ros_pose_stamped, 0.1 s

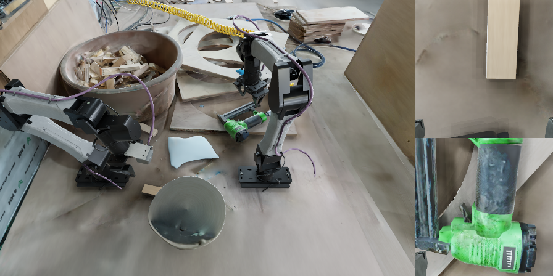R 261 -263 189, 3 -10 -99, -80 -60 4, 77. L -30 152 140, -6 -28 -96, -98 18 1, 67. Camera -442 -95 793, 63 1 -77, 1 -100 0
right_pose: {position: {x: 0.2608, y: -0.2629, z: 0.1889}, orientation: {x: 0.894, y: -0.445, z: 0.034, w: 0.041}}
right_gripper: {position: 0.0772}
left_pose: {position: {x: -0.0295, y: 0.1524, z: 0.1400}, orientation: {x: 0.636, y: -0.759, z: 0.087, w: 0.113}}
left_gripper: {position: 0.0673}

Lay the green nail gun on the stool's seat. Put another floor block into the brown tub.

right_pose: {position: {x: 0.2537, y: -0.2629, z: 0.1780}, orientation: {x: 0.859, y: -0.508, z: 0.061, w: 0.037}}
right_gripper: {position: 0.0776}
left_pose: {position: {x: -0.0430, y: 0.1414, z: 0.1271}, orientation: {x: 0.631, y: -0.754, z: 0.118, w: 0.142}}
left_gripper: {position: 0.0683}
